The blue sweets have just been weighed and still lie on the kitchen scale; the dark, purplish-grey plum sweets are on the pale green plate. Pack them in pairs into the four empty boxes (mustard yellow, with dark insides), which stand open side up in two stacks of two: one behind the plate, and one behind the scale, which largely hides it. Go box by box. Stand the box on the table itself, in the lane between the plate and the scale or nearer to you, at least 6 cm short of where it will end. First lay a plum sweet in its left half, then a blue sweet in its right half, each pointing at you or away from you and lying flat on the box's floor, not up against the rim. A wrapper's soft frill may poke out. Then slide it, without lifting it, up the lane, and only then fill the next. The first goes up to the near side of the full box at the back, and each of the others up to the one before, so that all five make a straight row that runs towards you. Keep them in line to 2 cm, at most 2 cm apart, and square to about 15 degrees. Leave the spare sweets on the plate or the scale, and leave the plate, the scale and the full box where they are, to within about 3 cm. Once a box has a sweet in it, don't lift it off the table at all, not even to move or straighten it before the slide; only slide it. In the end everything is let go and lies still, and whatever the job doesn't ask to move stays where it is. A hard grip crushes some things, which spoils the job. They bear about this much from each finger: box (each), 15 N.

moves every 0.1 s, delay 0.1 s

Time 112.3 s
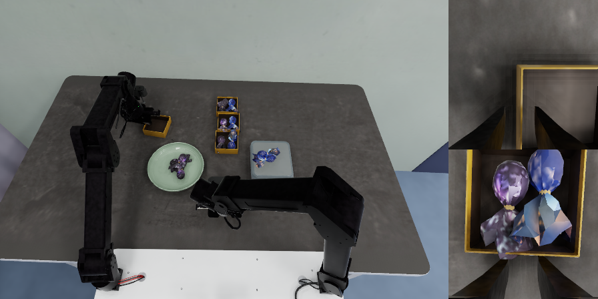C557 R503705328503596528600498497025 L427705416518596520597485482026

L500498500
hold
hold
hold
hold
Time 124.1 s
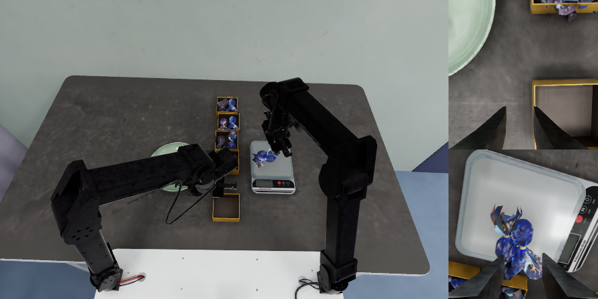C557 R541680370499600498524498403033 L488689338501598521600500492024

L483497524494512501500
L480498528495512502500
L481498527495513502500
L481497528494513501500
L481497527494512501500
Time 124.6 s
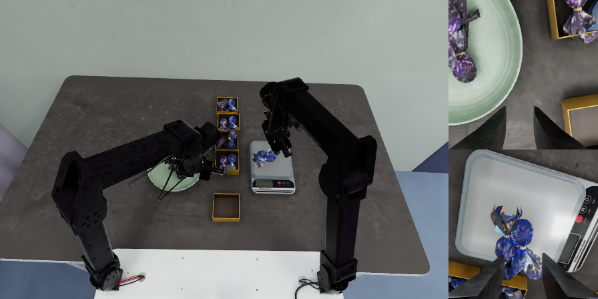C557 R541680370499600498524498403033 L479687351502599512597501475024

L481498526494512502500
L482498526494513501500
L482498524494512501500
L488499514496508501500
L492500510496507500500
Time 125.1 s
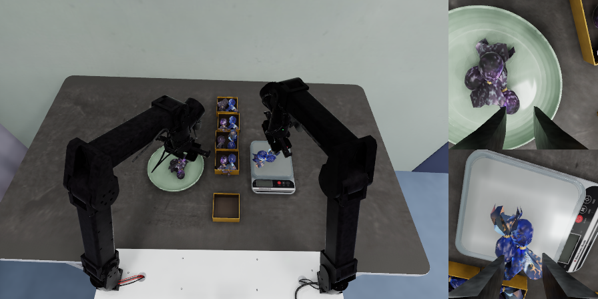C557 R541680370499600498524498403033 L470686364501600506592502461024

L493500511497507500500
L491500513497506500500
L493500510497505500500
L495500507497504500500
L496500506497504500500
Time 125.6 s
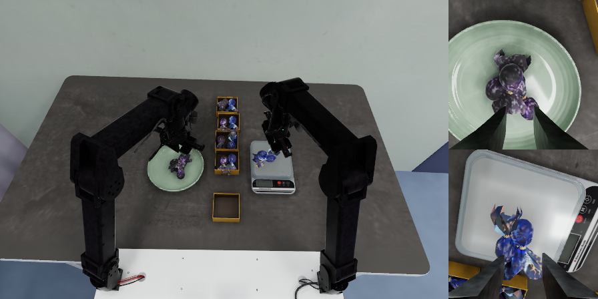C557 R541680370499600498524498403033 L466685369500600502589501454024

L497501505498503499500
L496501505498503499500
L497500506498503499500
L497501505498502500500
L499501501
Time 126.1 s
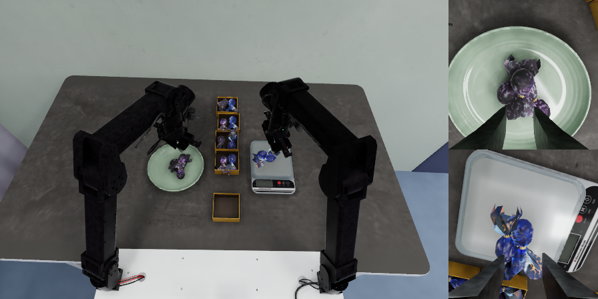C557 R541680370499600498524498403033 L464685372500600501587501451024

hold
hold
hold
hold
hold
hold
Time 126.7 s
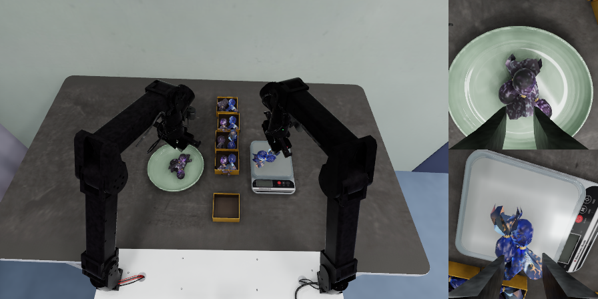C557 R541680370499600498524498403033 L464685372500600500587500450024

hold
hold
L501514502500501499515
L502525504500502499515
L502522504500502500508
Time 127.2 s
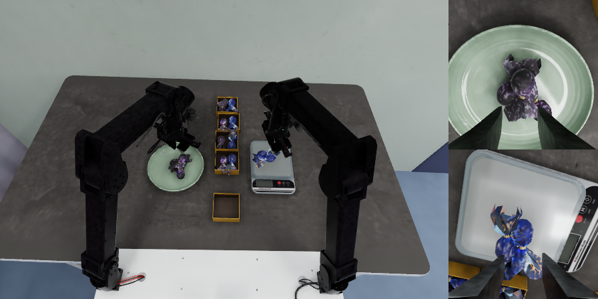C557 R541680370499600498524498403033 L464689372500600498586499449038

L502518503
L501517502
L501518501
L501515501
L501512501
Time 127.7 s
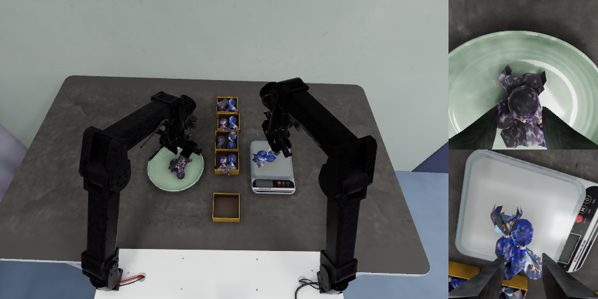C557 R541680370499600498524498403033 L464697373500600498586499449039

L501510501
L501509501
L500509500
L500509500
L500508500
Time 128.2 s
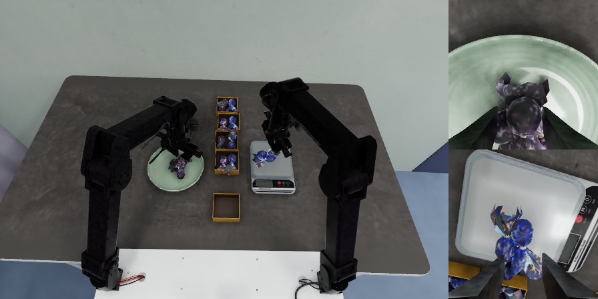C557 R541680370499600498524498403033 L465701373500600499586499449039

L500505500
L500503500
hold
hold
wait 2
R494503499500498500500 L500501499500500500478
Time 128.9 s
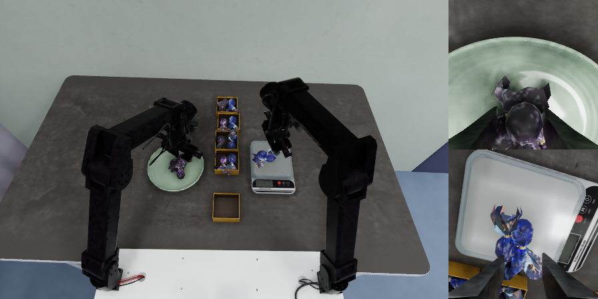C557 R541680370499600498524498403033 L465702373500600499586499449039

R489506498500496500500 L500501499500500500478
R481512497500493500500 L500500500500500500489
R476515496501492500500 L500500500500500500491
R479517497501492500500 L500488500500500500491
R484516499501493500500 L500476500500500500491
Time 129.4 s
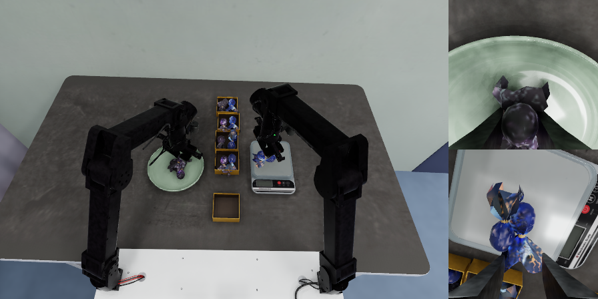C557 R533686368499600496534497406033 L465702373500600499586499449027

R492510501501496500500 L500479500
R496509502 L501480498500497500490
R498509502 L501481497500494500490
R499510502 L501480497500493500490
R499506502 L501486498500495500490
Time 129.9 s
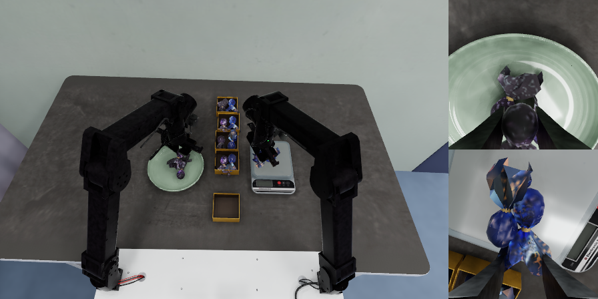C557 R531691368499600496537497407033 L465693373501600499588499453027

R499507501 L501490498500494500490
R499508501 L501491498500494500490
R499508501 L501490499501494500490
R499508502 L502490499501494500490
R500508502 L502490499500494500490
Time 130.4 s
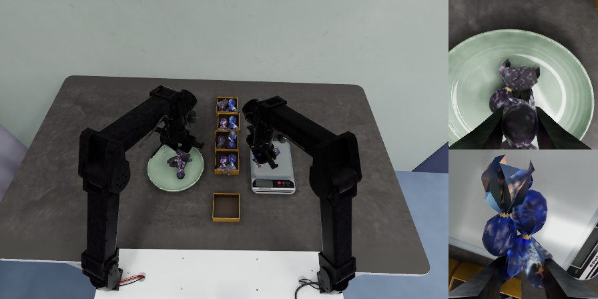C557 R531694368499600497537497407033 L466690372500600499591499460027

R500508502 L501491498500494500490
R499507502 L501492498500494500490
R499504502 L501494499500496500490
R499502501 L501495500
L500497500
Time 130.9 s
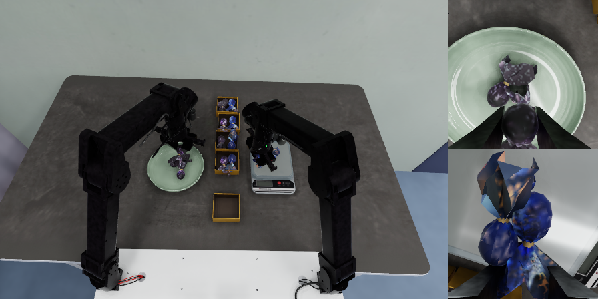C557 R531697368499600497537497407033 L466687372500600499594499465027

L500498500
L500498500
L500498500
L500498500
hold
hold
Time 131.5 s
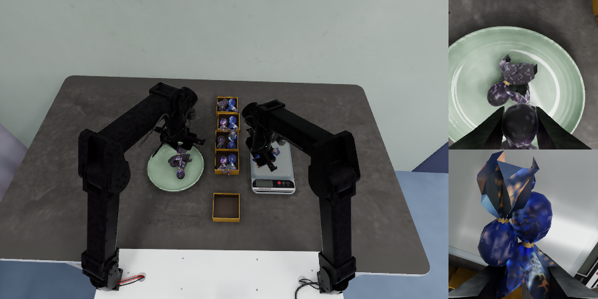C557 R531697368499600497537497407033 L466687372500600499594499466027

hold
hold
R501500501501500500474 L509500490500498500490
R501500500500500500474 L518501481501496500490
R501500498499500500485 L524503474501494500490
R500500498499499500485 L525504474501493500490
